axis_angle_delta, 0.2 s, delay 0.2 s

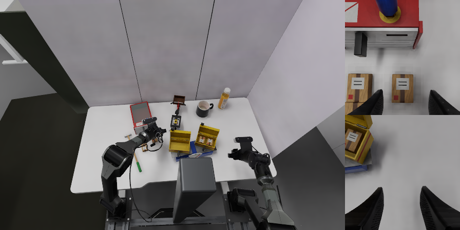R 212 -325 177, 52 2 -86, 3 -100 0, 40. L 384 125 86, 40 9 -91, 23 -97 1, 48. Camera -127 34 1072, 55 -3 -84, -5 -100 0

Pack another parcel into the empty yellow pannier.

right position: 0.0 0.0 0.0; rotation: -0.14 0.97 0.21 0.1; gripper: 4.0
left position: 0.0 0.4 -2.1; rotation: 0.46 0.79 0.41 0.8; gripper: 4.9
